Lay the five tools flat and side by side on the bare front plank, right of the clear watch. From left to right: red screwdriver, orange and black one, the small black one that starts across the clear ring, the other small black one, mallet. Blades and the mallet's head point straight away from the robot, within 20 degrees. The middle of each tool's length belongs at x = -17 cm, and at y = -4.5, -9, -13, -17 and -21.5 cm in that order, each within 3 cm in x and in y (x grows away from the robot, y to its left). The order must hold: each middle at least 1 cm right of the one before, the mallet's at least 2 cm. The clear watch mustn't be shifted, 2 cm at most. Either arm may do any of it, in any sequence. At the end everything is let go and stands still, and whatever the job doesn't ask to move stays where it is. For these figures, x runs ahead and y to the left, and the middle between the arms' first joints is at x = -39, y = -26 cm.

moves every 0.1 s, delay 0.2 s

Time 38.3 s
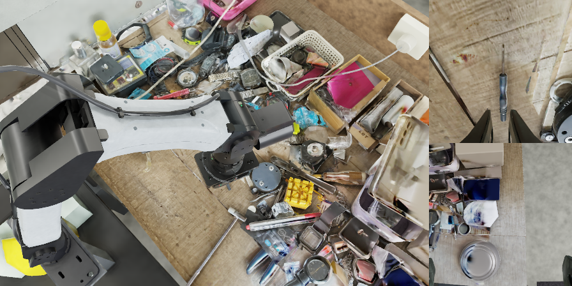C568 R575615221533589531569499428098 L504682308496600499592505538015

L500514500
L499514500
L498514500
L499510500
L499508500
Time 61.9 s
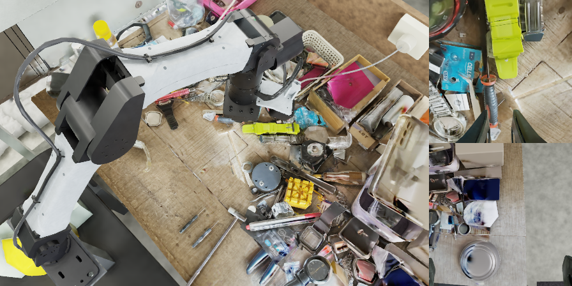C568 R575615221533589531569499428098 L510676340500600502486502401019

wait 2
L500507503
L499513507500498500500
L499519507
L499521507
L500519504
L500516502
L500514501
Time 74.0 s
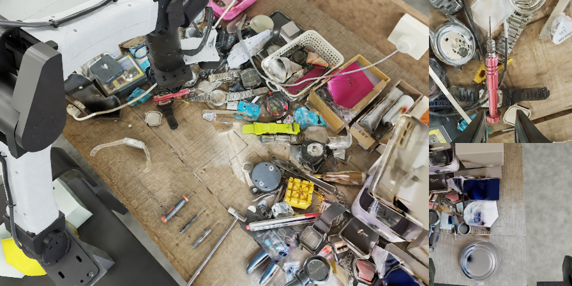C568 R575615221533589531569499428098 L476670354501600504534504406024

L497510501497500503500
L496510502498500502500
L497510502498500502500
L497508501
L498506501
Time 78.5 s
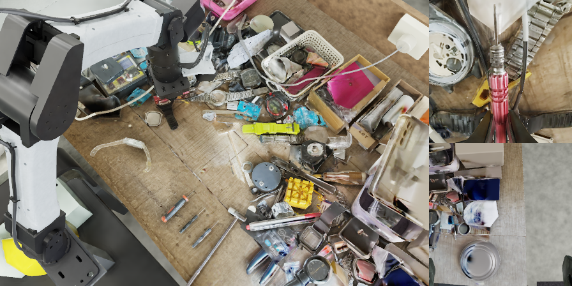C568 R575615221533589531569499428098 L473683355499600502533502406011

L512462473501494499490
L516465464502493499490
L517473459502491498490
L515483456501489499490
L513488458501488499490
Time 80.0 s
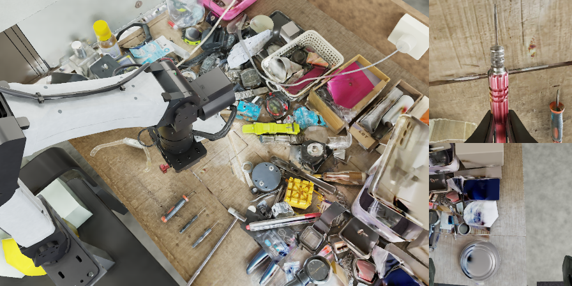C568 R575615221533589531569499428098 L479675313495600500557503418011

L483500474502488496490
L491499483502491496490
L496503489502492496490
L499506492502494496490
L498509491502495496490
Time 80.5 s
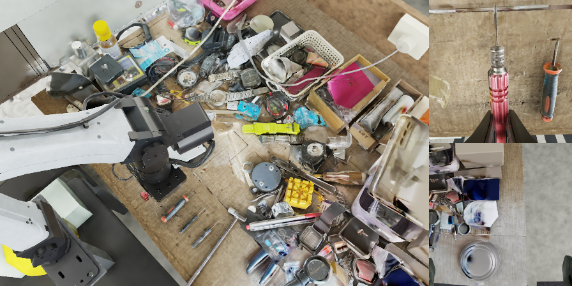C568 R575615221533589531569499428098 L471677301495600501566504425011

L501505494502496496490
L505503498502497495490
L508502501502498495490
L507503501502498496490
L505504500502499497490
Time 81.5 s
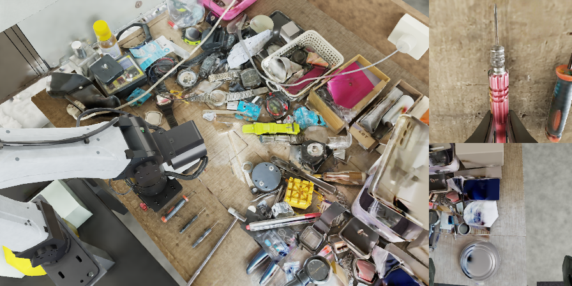C568 R575615221533589531569499428098 L469684299497600502570504428011

L503499500
L503499499
L502499499
L502499499
L502498499
L501498499
hold
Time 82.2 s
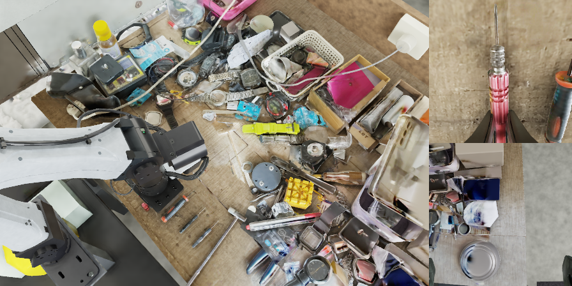C568 R575615221533589531569499428098 L470685299498600503570503429011

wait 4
L500499500500500500515
L500499500500500500515
L500499500500500500513
hold
hold
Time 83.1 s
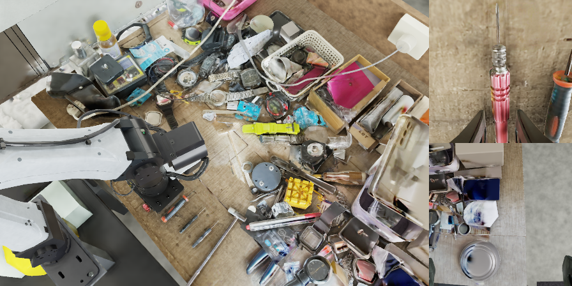C568 R575615221533589531569499428098 L470685299498600502570503429025

hold
L500490500
L500480500
L502468501
L502462501
L500461500501500500500
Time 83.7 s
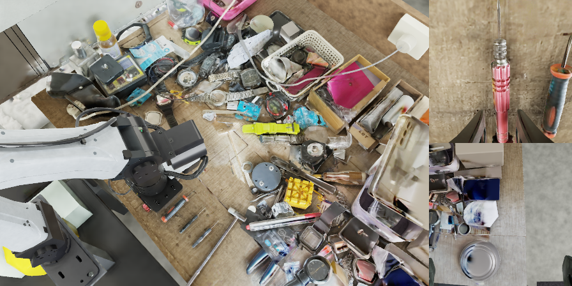C568 R575615221533589531569499428098 L470681299499600503570503429025

L497462498502500500500
L497463498503500499500
L498462499505500497500
L500462501507499495500
L501462503508499495500
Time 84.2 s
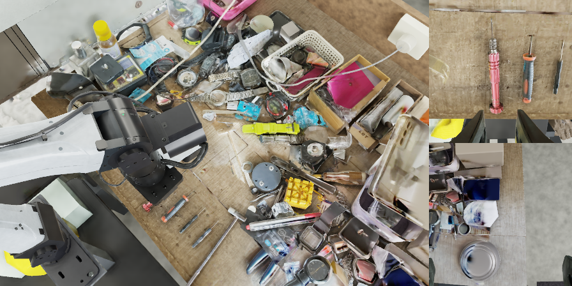C568 R575615221533589531569499428098 L472666299504600505570501429025

L501464505509499495500
L502466506509499495500
L500478506507499498500
L499488506505498500500
L499496506503498501500
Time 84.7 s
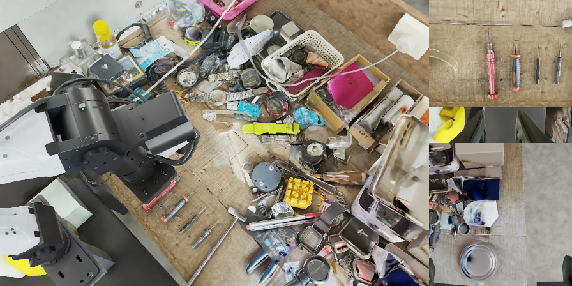C568 R575615221533589531569499428098 L473651298513598513570500428025

L500498506503499501500
L502498506503499500500
L503498506503499500500
L503498506
L503499504
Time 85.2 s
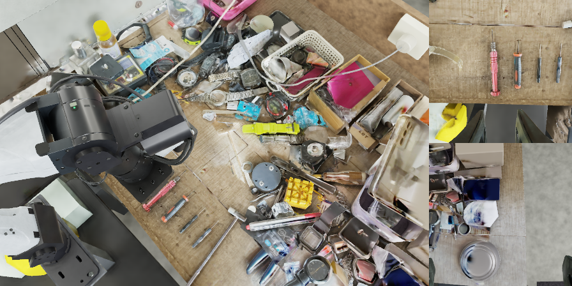C568 R575615221533589531569499428098 L472650298512598515570502429025

L502500503
L502501502
L502501501
L502500501
hold
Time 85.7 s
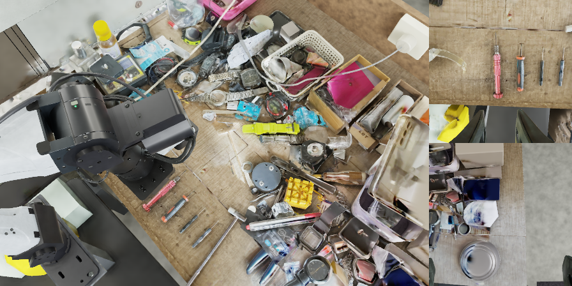C568 R575615221533589531569499428098 L473650299511598516571504429025

hold
hold
hold
hold
hold
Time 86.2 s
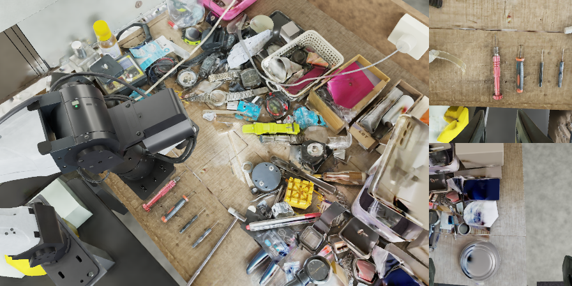C568 R575615221533589531569499428098 L473650299512598517571503429025

hold
hold
hold
hold
hold
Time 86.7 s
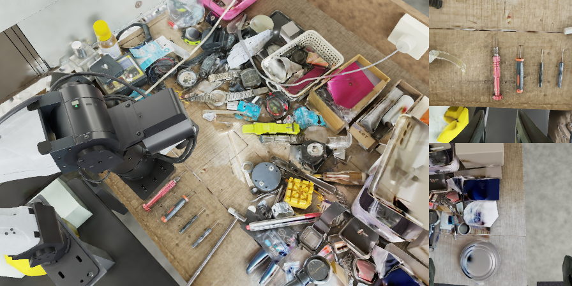C568 R575615221533589531569499428098 L473650299512598517571503429025

hold
hold
hold
hold
hold
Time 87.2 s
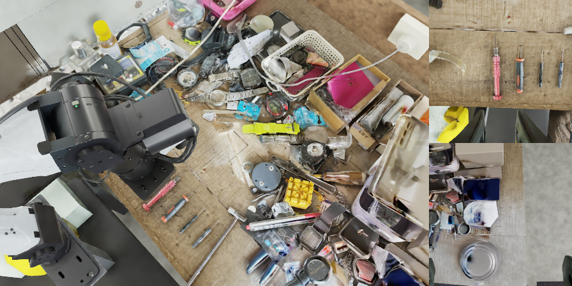C568 R575615221533589531569499428098 L473650299512598517571503429025

done
